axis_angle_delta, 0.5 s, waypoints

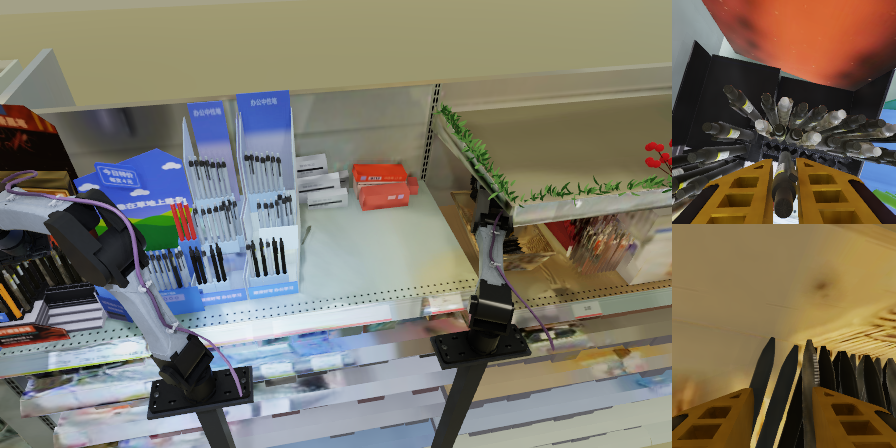R 453 -624 33, -22 -58 -79, -96 -1 28, 30. L 288 642 325, 54 13 -83, 24 -97 0, 9. Camera -507 117 1004, 74 -13 -66, -18 -98 0

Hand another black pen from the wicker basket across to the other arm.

right position: -0.2 0.0 -0.2; rotation: -0.06 0.77 -0.64 0.4; gripper: 3.1
left position: 0.0 -0.1 -1.6; rotation: -0.32 -0.53 -0.78 0.6; gripper: 0.0
